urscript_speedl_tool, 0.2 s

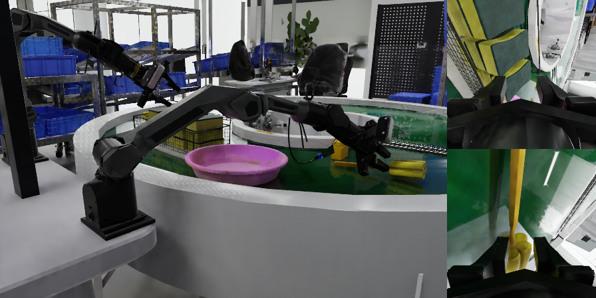R 429 286 984, 79 57 22, 31 -68 67, 28. L -162 143 1211, 74 57 34, 51 -82 27, 40. Camera 327, 0 25 97, 100 0 0

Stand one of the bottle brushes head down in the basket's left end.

speedl(in_tool([0.000, 0.000, 0.000, 0.00, 0.00, 0.00]), a=5) # right
rq_move(174) # right
speedl(in_tool([-0.137, 0.033, 0.029, -0.28, -0.54, 1.28]), a=5) # left
rq_move(137) # left
